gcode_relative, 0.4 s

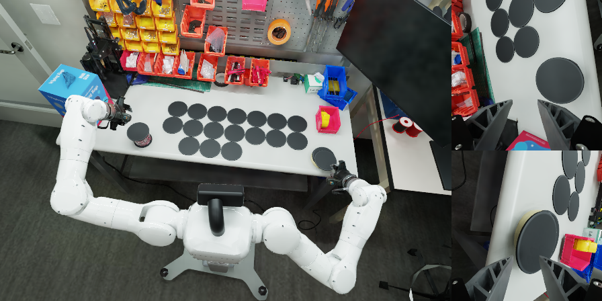R 350 -524 64, 69 13 -71, 70 15 70, 32. L 495 448 222, 50 -17 -85, -80 27 -53, 32. Camera -194 -13 1202, 48 1 -88, 5 -100 2

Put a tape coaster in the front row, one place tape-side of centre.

T1 G91 G1 X19.7 Y3.8 Z-17.1 A0.0 B0.0 C0.0 S32.0
T2 G91 G1 X0.0 Y0.0 Z0.0 A0.0 B0.0 C0.0 S32.0
